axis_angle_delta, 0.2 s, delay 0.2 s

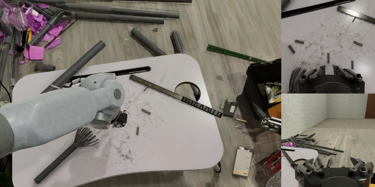R 540 -347 129, 93 24 -26, 25 -97 1, 97. L 568 79 32, 20 -5 -98, -24 -97 0, 19. Camera 138 68 981, 48 -8 -87, -16 -99 0

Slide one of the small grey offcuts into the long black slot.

left position: 1.5 -0.3 -1.0; rotation: 0.00 0.02 -1.00 0.4; gripper: 1.8
